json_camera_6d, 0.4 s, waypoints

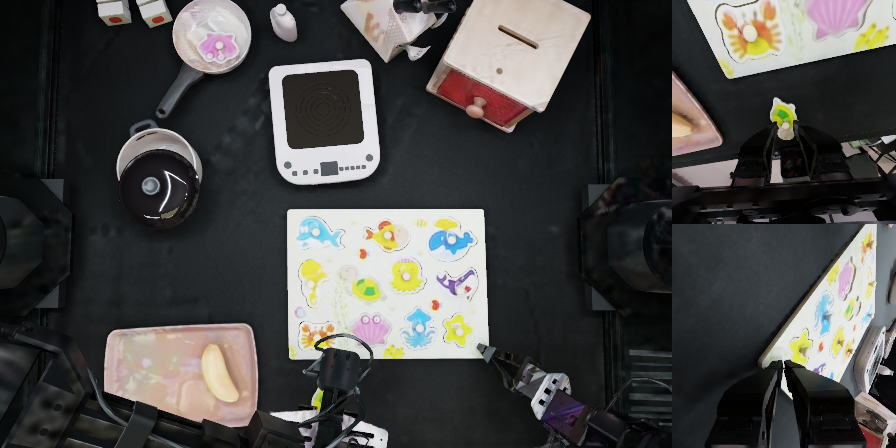R 217 185 647, -64 -35 69, -55 -41 -72, 0. L -15 275 642, -2 6 100, 99 15 1, 21. Camera 677, 2 -7 -100
{"right": {"position": [0.217, 0.185, 0.647], "rotation": [-0.533, 0.843, -0.073, -0.552, -0.412, -0.725], "gripper": 0.000}, "left": {"position": [-0.015, 0.275, 0.642], "rotation": [0.154, -0.986, 0.063, 0.988, 0.155, 0.007], "gripper": 0.021}}

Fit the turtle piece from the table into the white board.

{"right": {"position": [0.221, 0.181, 0.654], "rotation": [-0.544, 0.837, -0.054, -0.570, -0.416, -0.708], "gripper": 0.000}, "left": {"position": [-0.014, 0.271, 0.629], "rotation": [0.196, -0.979, 0.064, 0.980, 0.197, 0.007], "gripper": 0.000}}
